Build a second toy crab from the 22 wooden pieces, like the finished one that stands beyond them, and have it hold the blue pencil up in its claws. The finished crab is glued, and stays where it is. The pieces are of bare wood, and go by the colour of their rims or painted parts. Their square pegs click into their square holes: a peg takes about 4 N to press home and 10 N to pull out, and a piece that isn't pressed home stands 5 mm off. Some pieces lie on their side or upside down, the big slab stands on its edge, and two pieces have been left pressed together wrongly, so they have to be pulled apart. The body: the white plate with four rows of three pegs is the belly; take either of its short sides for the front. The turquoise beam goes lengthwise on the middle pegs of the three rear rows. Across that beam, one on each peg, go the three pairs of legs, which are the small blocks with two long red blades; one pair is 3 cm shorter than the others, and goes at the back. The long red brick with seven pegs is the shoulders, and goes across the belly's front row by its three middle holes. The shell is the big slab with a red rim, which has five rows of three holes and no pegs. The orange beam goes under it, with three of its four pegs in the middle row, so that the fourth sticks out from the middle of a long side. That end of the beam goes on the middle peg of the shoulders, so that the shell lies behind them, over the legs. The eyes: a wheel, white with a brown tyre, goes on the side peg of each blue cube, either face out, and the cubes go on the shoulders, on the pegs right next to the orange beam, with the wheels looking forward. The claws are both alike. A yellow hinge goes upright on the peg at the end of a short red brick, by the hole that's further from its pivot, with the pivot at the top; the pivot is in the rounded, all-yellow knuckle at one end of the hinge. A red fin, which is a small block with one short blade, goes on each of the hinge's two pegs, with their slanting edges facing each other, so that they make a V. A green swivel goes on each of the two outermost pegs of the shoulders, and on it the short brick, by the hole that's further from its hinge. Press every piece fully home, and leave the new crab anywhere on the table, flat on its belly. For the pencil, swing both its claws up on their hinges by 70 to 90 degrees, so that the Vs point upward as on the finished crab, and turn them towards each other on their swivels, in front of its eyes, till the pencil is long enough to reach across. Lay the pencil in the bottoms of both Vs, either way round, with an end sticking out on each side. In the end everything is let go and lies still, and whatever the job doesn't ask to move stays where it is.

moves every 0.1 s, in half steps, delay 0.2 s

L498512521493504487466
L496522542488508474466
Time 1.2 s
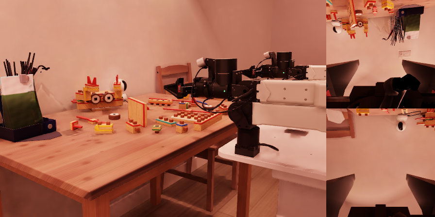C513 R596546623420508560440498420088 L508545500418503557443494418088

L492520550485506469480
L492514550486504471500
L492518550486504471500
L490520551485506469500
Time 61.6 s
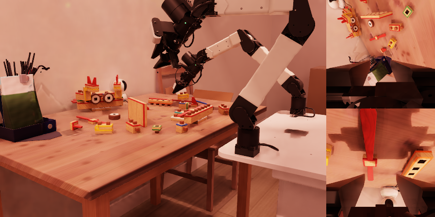C513 R518577670443579521467501406053 L495525507443565550522571433041

R496514522503510500500
R496516522502510499500
R496516522502510499500
R501514514502508499500
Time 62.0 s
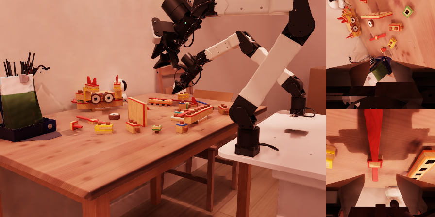C513 R517578673443579524462501407053 L495525507443565550522571433041

R504512509502506499500
R503510508
R501508509
R501506509
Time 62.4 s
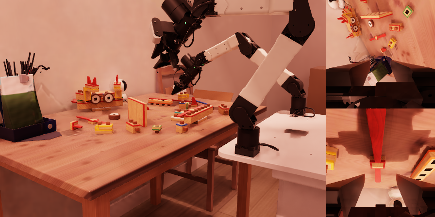C513 R517579674443579525461501408053 L495525507443565550522571433041

R500506507
R501506504
R501506502
R500506500
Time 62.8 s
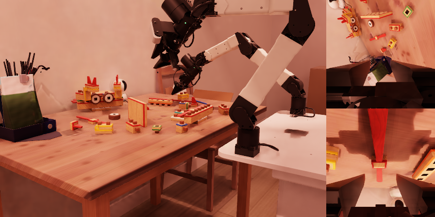C513 R517579675444578527460502409053 L495525507443565550522571433041

R500504500
hold
hold
hold
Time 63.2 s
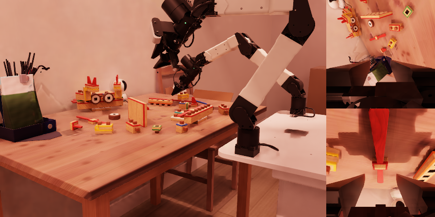C513 R517580675444578527459502409053 L495525507443565550522571433041

R486520505
R471542511
R471546511
R475534506
R484514505
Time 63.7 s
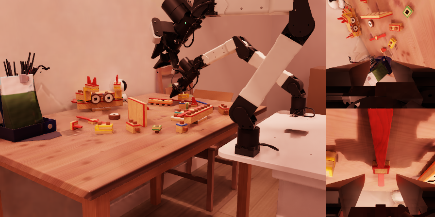C513 R514587677444579527459502409053 L495525507443565550522571433041

R490508503
R494506499
R498504497
R500502497499500498466
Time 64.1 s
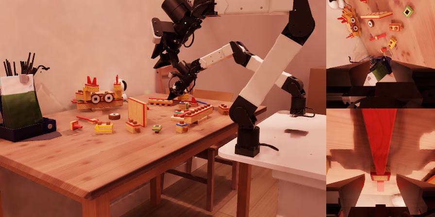C513 R511588678444578527459502409053 L495525507443565550522571433041

R500500497499500498466
R500502497499500498479
R500502497499500498489
R499502498499500498489
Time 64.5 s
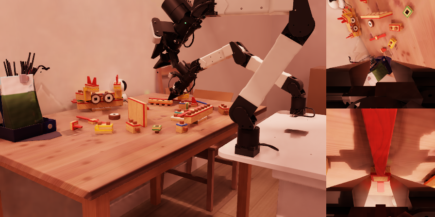C513 R511588678444579527459502409031 L495525507443565550522571433041

R499502498500500500489
R501468494
R503436493
R507420463500484497490
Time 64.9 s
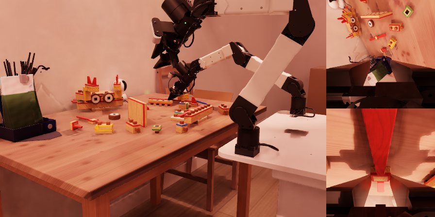C513 R511588678445579527459502409031 L495525507443565550522571433041

R509414437502470496490
R510438419501462494490
R511462416500462493490
R509474434501468494490
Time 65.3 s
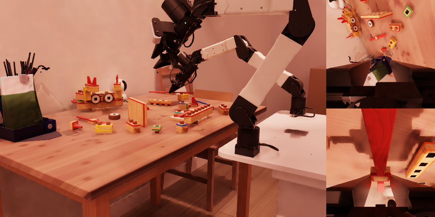C513 R513576670444580521468503405031 L495525507443565550522571433041

R509474437500468497490
R510472431502466499490
R508472435502470499490
R508472433502470499490
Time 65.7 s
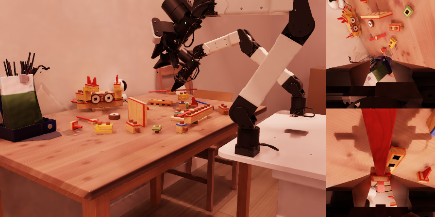C513 R516571656445583507491503400031 L495525507443565550522571433041

R510476429500466500490
R510478436500470500490
R508480433500468500490
R512480427500466500490
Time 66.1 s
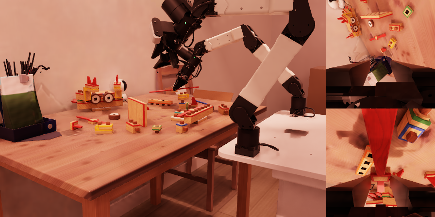C513 R517568644446584497510503401031 L495525507443565550522571433041

R511480433498470501490
R510482431500470503490
R512484427500466503490
R510484431498468504490
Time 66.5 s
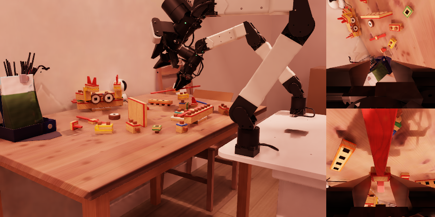C513 R519567633448585487528503404031 L495525507443565550522571433041

R510486431498468504490
R512488427498468504490
R511488430497470502490
R510488429495470504490
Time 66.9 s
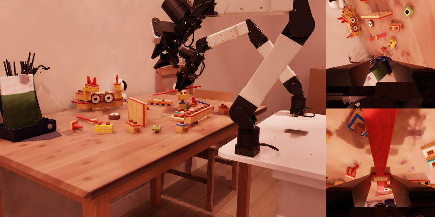C513 R521566620452584477546502411031 L495525507443565550522571433041

R513492426496468505490
R514492431496470505490
R512492427496468505490
R513496426495468506490
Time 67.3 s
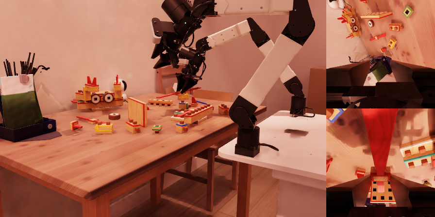C513 R523567609456584468559501420031 L495525507443565550522571433041

R513496429495470506490
R511500430495470506490
R510500436495472506490
R509502441495474506490
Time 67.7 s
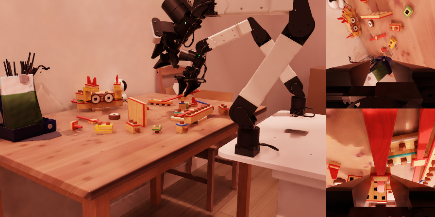C513 R525568597461583459573501432031 L495525507443565550522571433041

R508500453495480506490
R505506466494486505490
R502510476495490504490
R502510482495492504490
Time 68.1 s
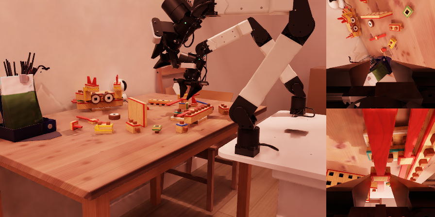C513 R526571587466581452582501443031 L495525507443565550522571433041

R503510483495492504490
R501506484495492504490
R501506484497494502490
R501506484497494502490
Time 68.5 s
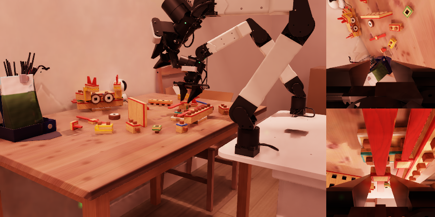C513 R526574585467580451584502446031 L495525507443565550522571433041

R501506484497494502490
R502500489497496502490
R503496493
R501494494
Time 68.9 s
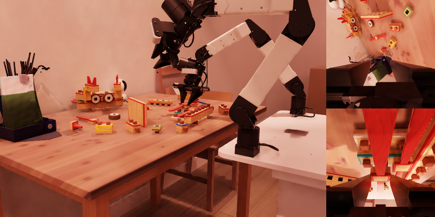C513 R526576584467580450585502448031 L495525507443565550522571433041

R499492496
R499492496
R501492494
R500492497
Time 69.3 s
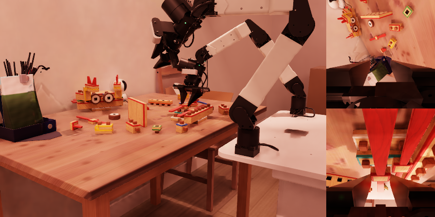C513 R526576583467580450585502448031 L495525507443565550522571433041

R500494497
R500496500
hold
hold
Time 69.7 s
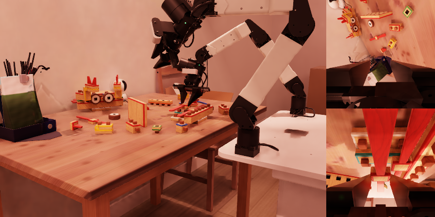C513 R526576583467579449586502449031 L495525507443565550522571433041

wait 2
R502504499498500501490
R503508498
R503508498
R500506500
R499506498
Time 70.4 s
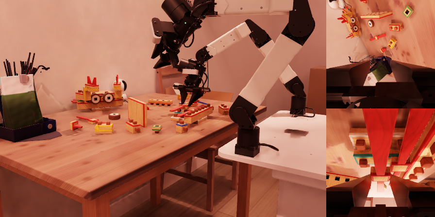C513 R527576582468579448586501449031 L495525507443565550522571433041

R502506499
R502506499
R500504500
R499506498
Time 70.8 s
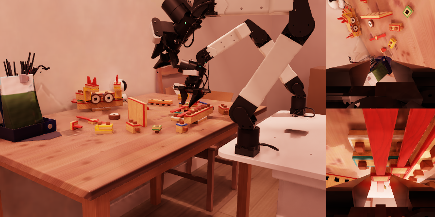C513 R527577582467579448586502449031 L495525507443565550522571433041

R499508498
R499508498
R500510500
R500512500
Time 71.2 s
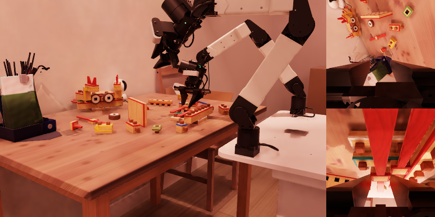C513 R527578582467579448586502449031 L495525507443565550522571433041

R500514500
R500512500
R502510499
R500510500
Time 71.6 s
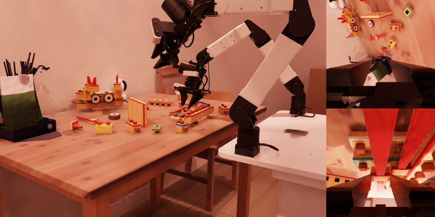C513 R527578582467578448586503449031 L495525507443565550522571433041

R500510500
R500510500
R500510500
R500508500
R500508500
R500508500
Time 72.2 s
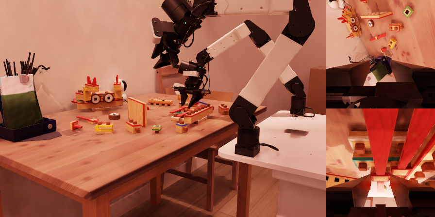C513 R527578582466578447586502449031 L495525507443565550522571433041

R501508502
R501508502
R501506502
R503506500
R503506500
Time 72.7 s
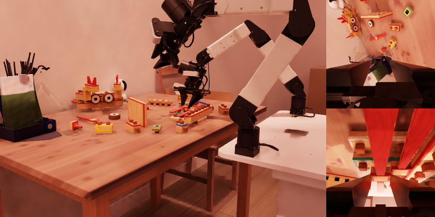C513 R526578582466578447586503449031 L495525507443565550522571433041

R501506502
R503506500
R503506500
R503496500
R503486500
R503484500
R502482503
R501482502
R499484498
R499488498
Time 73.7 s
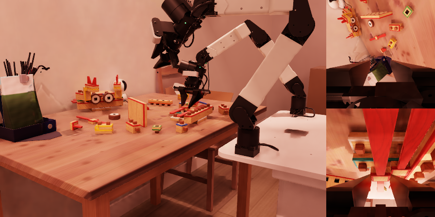C513 R527578582467580449586502449031 L495525507443565550522571433041

R500490497
R500490497
R502492499
R500490500
R500490500
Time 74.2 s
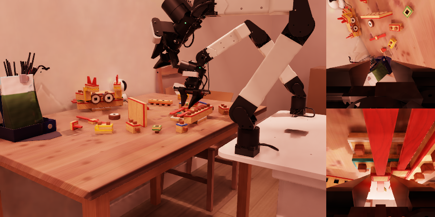C513 R527579582467580449586503449031 L495525507443565550522571433041

R500492500
R500494500
R500496500
R500498500
R500500500
R500502500
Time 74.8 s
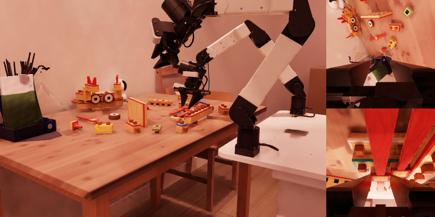C513 R527579582467579448586503449031 L495525507443565550522571433041

hold
hold
hold
hold
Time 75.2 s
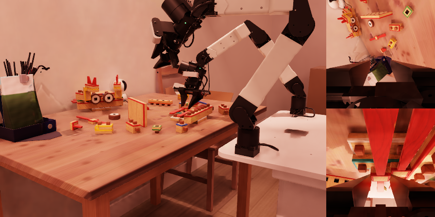C513 R527579582467578448586503449031 L495525507443565550522571433041

R500498500
R500496500
R500496500500498500514
R500496500500498500509
R503496500499500498505
R506496498
R508498497
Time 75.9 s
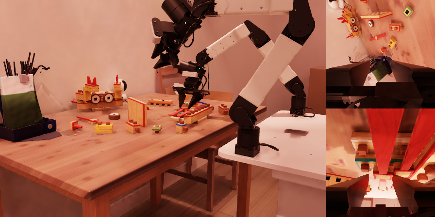C513 R526579582466579449586504449040 L495525507443565550522571433041

R506498498
R505482496
R505466496
R500470497
